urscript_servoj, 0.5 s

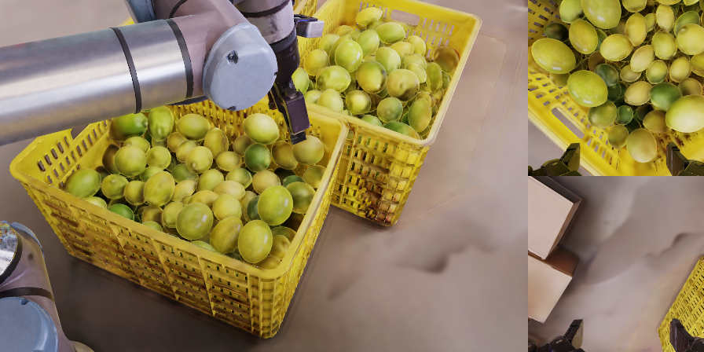R joints 45 -126 111 -95 -70 -42, 378 -451 421, 47 1 -88, -1 100 0, 88. L joints 43 -97 102 -105 -96 8, 408 106 324, 5 -20 -98, 82 57 -8, 87. Camera -121 9 828, 63 16 -76, 26 -97 1
servoj([0.7804, -2.1947, 1.9408, -1.6619, -1.2255, -0.7345]) # right
rq_move(0) # right
servoj([0.7538, -1.6969, 1.7829, -1.8340, -1.6713, 0.1441]) # left
rq_move(1) # left

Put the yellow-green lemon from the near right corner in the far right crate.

servoj([0.6468, -1.8312, 2.0365, -1.9320, -1.6899, 0.2654]) # left
rq_move(0) # left
